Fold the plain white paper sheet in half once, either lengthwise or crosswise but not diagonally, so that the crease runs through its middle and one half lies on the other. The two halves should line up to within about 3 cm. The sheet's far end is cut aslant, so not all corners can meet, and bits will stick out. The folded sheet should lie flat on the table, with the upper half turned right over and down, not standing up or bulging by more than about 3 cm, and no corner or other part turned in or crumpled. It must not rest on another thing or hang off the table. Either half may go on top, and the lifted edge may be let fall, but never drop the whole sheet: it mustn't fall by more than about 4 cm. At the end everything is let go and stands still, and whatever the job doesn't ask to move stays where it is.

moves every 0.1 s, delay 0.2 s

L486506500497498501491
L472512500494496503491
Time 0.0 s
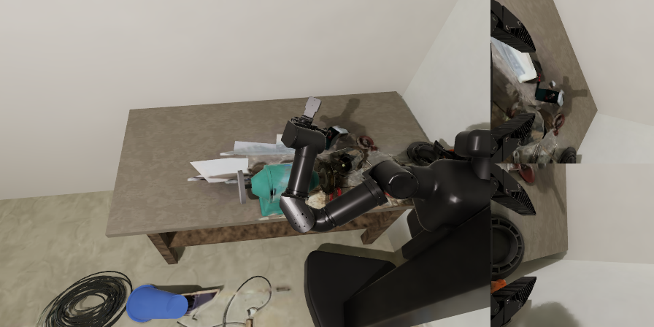C554 R739758476497526596600500503106e734752330 L574727471541559569586500449105e547716355

L464515500493495504492
L476511499495497502500
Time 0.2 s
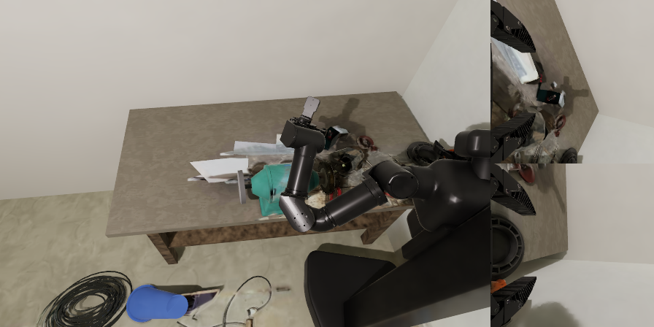C554 R739758476497526596600500503106e734752330 L569729471538562568587500451100e546714355

L476511499495497502489
L471514500494496503490
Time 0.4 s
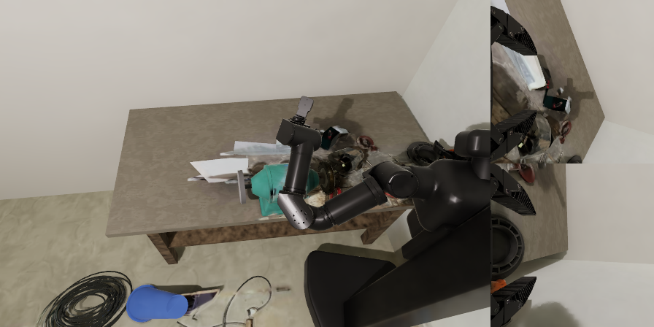C554 R739758476497526596600500503106e734752330 L563731471535566567589499454096e545712355

L465517500493495504492
L477512500494496503500e494485502
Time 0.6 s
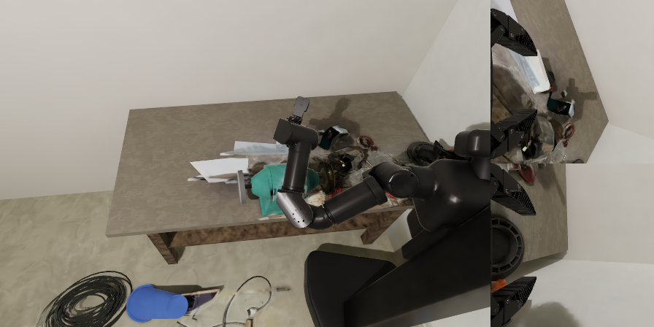C554 R739758476497526596600500503106e734752330 L558734471532569565590500456090e544710356

L477513499494496503488e494484503
L471516499493496503489
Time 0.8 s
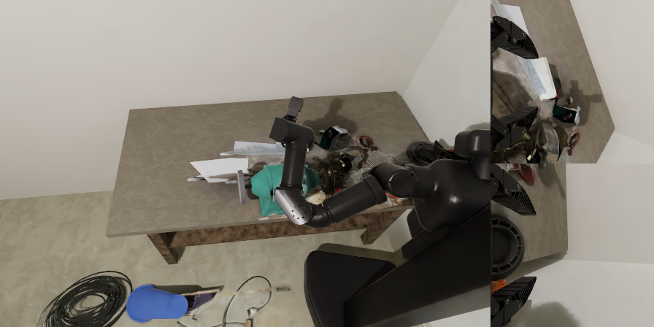C554 R739758476497526596600500503106e734752330 L552737471529572563591500459087e543707357

L465519499492494504491
L478513499494496503500
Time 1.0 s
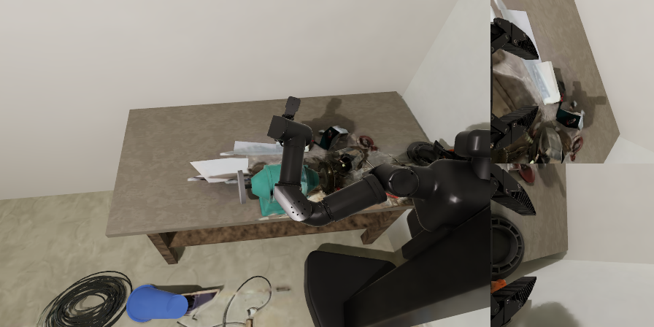C554 R739758476497526596600500503106e734752330 L547739471525576561592500461079e542704358

L479515499494496503488
L473520499492495504488
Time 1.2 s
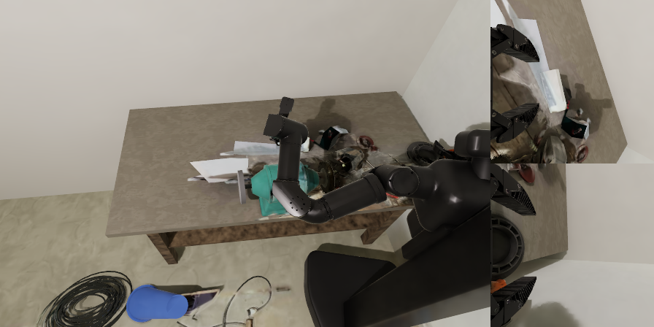C554 R739758476497526596600500503106e734752330 L541742471521579558593501464076e541702359

L468523498490494504490
L479515499493496503500
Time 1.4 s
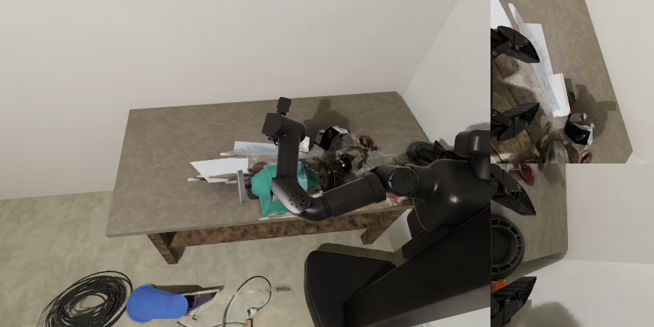C554 R739758476497526596600500503106e734752330 L536745471517582555595502468069e540700361

L479517499493496503487
L474522499492495504488
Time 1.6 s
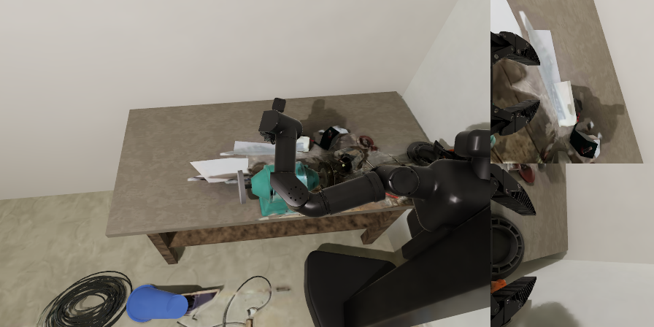C554 R739758476497526596600500503106e734752330 L532748471514584552595502470065e539698364

L470525498491494505491
L472526498490493505485
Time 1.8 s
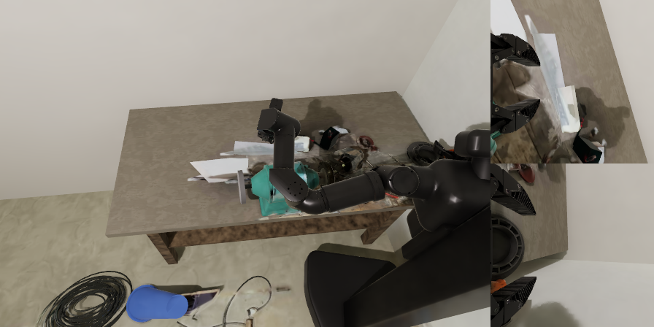C554 R739758476497526596600500503106e734752330 L528751471511587548596503473060e539696366

L473527498489493505488
L477524498490494504491
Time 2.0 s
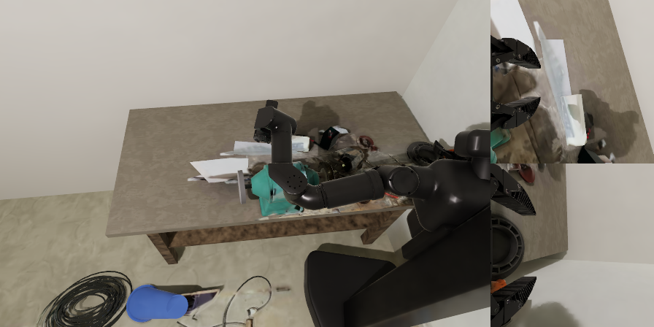C554 R739758476497526596600500503106e734752330 L522756471506590543597505477053e538694370

L478525499490494504500
L477528499490493505500
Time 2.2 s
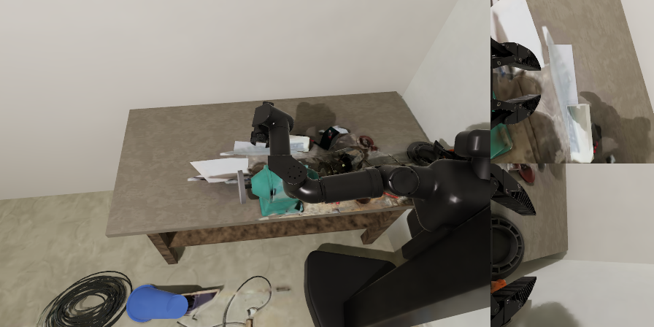C554 R739758476497526596600500503106e734752330 L516763471500594535598507482044e538690377

L480524498491494505500
L481526496490493505500
